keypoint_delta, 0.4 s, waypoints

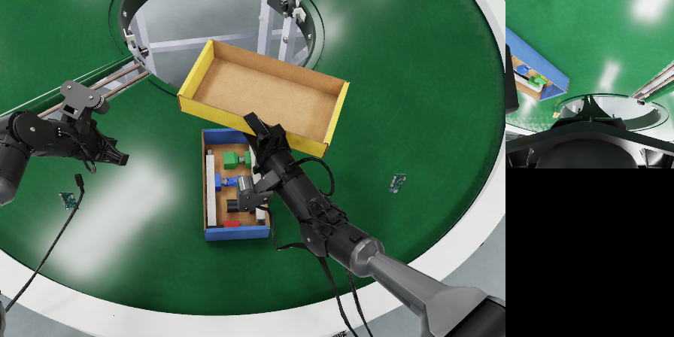R 30 587 404, -53 -1 85, 0 100 2, 46. L -237 665 411, 31 82 47, -88 6 47, 0. Camera 850, 5 88 48, 100 -5 0

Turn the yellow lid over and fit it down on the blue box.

R557481510504553503504461500 L513552495537495483532492477
